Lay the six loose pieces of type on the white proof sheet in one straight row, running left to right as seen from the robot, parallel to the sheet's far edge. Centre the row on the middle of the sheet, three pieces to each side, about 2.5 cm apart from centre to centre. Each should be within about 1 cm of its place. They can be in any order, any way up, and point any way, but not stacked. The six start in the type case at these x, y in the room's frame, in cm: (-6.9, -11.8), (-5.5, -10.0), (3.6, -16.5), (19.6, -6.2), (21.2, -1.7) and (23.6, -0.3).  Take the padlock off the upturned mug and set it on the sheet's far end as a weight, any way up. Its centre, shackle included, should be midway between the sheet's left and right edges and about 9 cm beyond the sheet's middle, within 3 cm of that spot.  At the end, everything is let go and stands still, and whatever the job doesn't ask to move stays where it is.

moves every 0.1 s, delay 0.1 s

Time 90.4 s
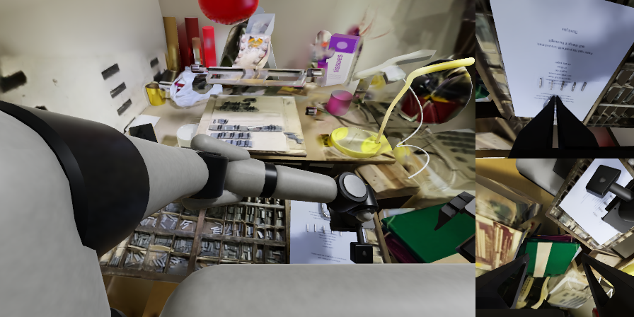C547 R605604290501600501450500587089e605503218 L571646321497598520400497504003e486565302

L530522496499510500498
L513522498500504500498
L502514498
L500505498
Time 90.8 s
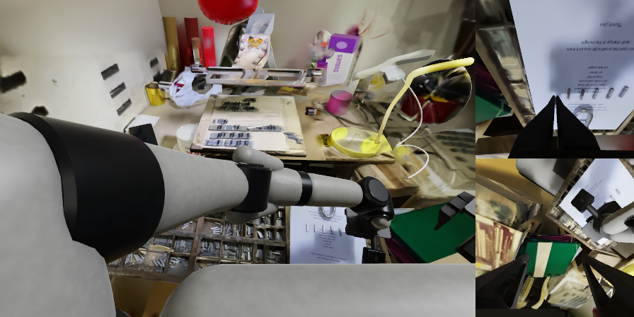C547 R605604290501600501450500587089e605503218 L582654320499598519401496516003e501567298

hold
hold
hold
hold
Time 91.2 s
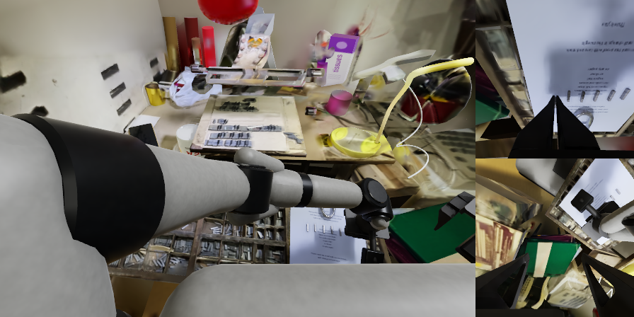C547 R605604290501600501450500587089e605503218 L582654320499598519401496516002e501567298

L499502499500500500514
L500503500500500500514
L500503500500500500511
hold
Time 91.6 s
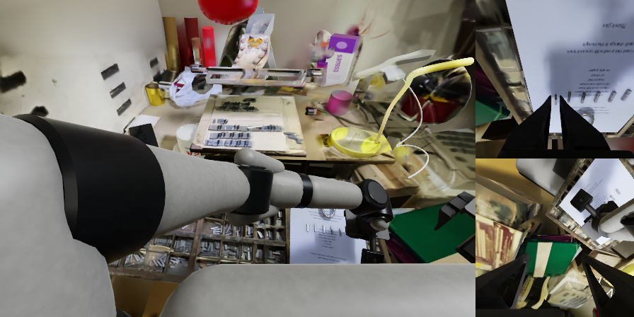C547 R605604290501600501450500587089e605503218 L582655320499598519401496517014e501567298

L499493498
L499487497
L497477497
L494471498
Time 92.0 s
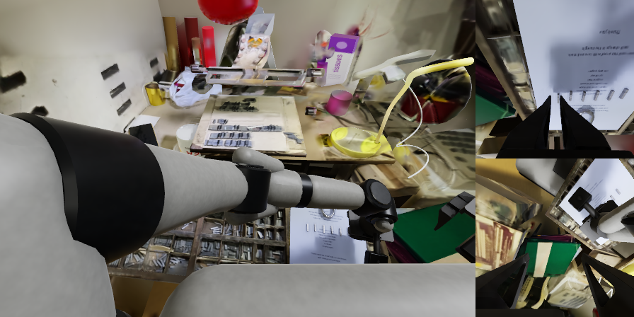C547 R605604290501600501450500587089e605503218 L583652318500598518402497519015e499566299

L483464497500498501540
L472462494500498501540
L464470496500498501540
L461477498500497501540
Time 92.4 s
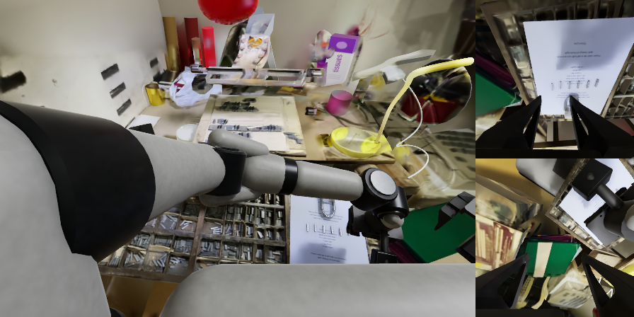C547 R605604290501600501450500587089e605503218 L577637313501598518402497519054e489562303

L468484500500497501530
L478487501500498501514
L488492502e493485504
L495496503e499488503
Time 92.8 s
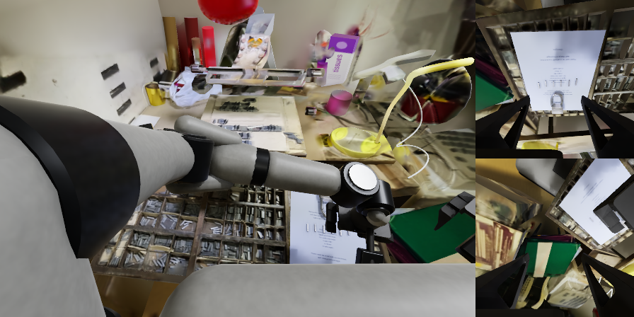C547 R605604290501600501450500587089e605503218 L567632311500598518402497518089e478558305

L498499503
hold
hold
hold
hold
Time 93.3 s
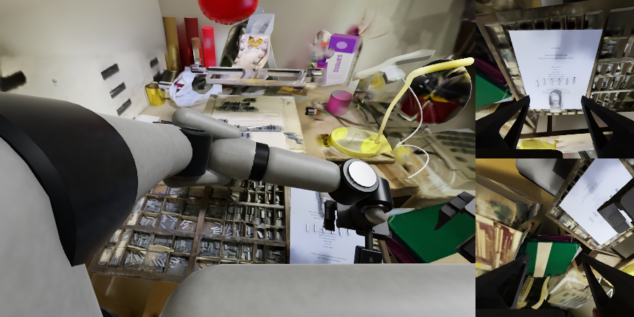C547 R605604290501600501450500587089e605503218 L566631312500598518402496517089e478555306

hold
hold
hold
hold
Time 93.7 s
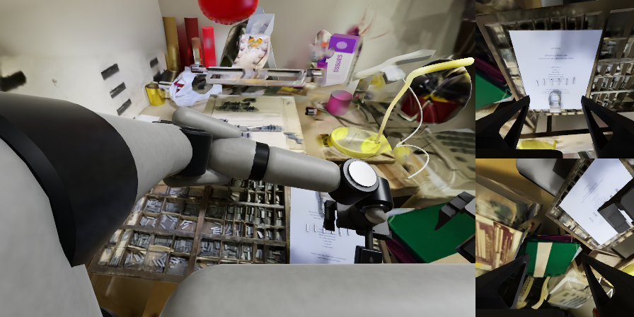C547 R605604290501600501450500587089e605503218 L566631312499598518402496517089e478555306

hold
hold
hold
hold
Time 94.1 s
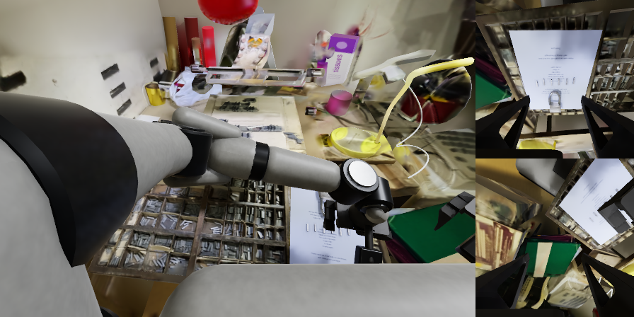C547 R605604290501600501450500587089e605503218 L566631312499598518402496517089e478555306

done
